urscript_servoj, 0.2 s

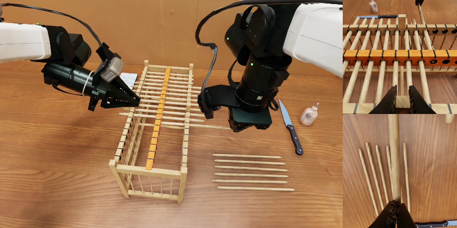R joints 18 95 85 -77 3 -71, 299 -167 176, 7 -2 -100, 100 -3 7, 5. L joints -3 110 83 -62 66 89, 351 80 187, -4 -91 -41, -100 4 0, 12. Camera 23 -31 523, 66 3 -75, 7 -100 2
servoj([0.3058, 1.6660, 1.4862, -1.3352, 0.0460, -1.2475]) # right
rq_move(243) # right
servoj([-0.0483, 1.9199, 1.4517, -1.0893, 1.1457, 1.5553]) # left
rq_move(224) # left

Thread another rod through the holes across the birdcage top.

servoj([0.3082, 1.6870, 1.4991, -1.3407, 0.0354, -1.2440]) # right
rq_move(255) # right
servoj([-0.0495, 1.9428, 1.4630, -1.1031, 1.1394, 1.5646]) # left
rq_move(255) # left
